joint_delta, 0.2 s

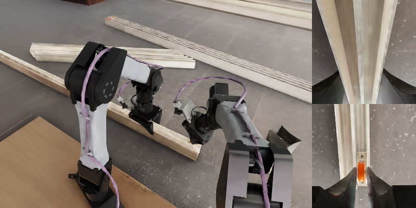R joints 42 137 118 -53 -29 -60, 352 161 77, -12 55 -82, 96 28 5, 13. L joints 23 105 64 -50 0 -84, 296 318 43, -1 -1 -100, 96 29 -1, 41. Camera -39 -89 662, 48 56 -68, 76 -65 0

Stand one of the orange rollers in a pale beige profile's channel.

R496506514486478498487 L499502495507499505459
